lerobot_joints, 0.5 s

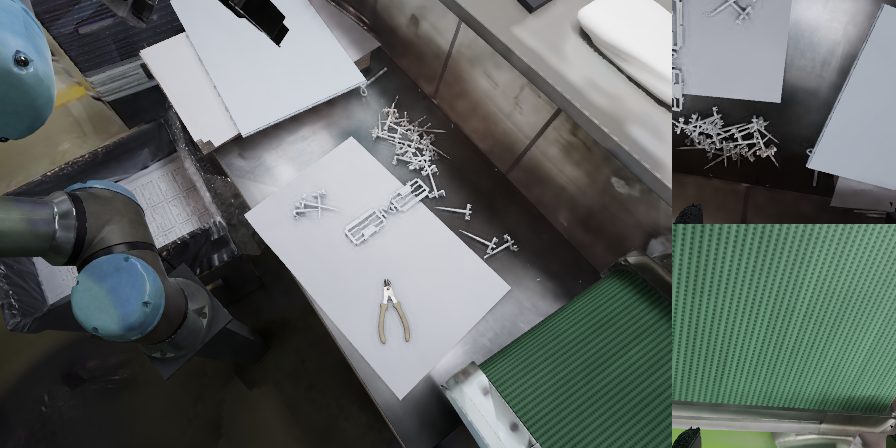R joints 45 -127 111 -96 -71 -41, 375 -367 424, 48 0 -88, -1 100 -1, 88. L joints 73 -127 112 -104 -83 -15, 373 369 425, 49 -1 -87, -1 100 -1, 88. Camera 142 3 760, 28 27 -92, 70 -71 1
{"right_j1.pos": 44.6, "right_j2.pos": -126.8, "right_j3.pos": 110.8, "right_j4.pos": -95.8, "right_j5.pos": -70.7, "right_j6.pos": -41.3, "right_grip.pos": 100, "left_j1.pos": 73.3, "left_j2.pos": -126.7, "left_j3.pos": 112.4, "left_j4.pos": -104.5, "left_j5.pos": -82.7, "left_j6.pos": -15.0, "left_grip.pos": 100}

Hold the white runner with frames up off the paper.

{"right_j1.pos": 56.6, "right_j2.pos": -120.4, "right_j3.pos": 110.2, "right_j4.pos": -97.8, "right_j5.pos": -73.9, "right_j6.pos": -44.1, "right_grip.pos": 100, "left_j1.pos": 73.3, "left_j2.pos": -126.7, "left_j3.pos": 112.4, "left_j4.pos": -104.5, "left_j5.pos": -82.7, "left_j6.pos": -15.0, "left_grip.pos": 100}
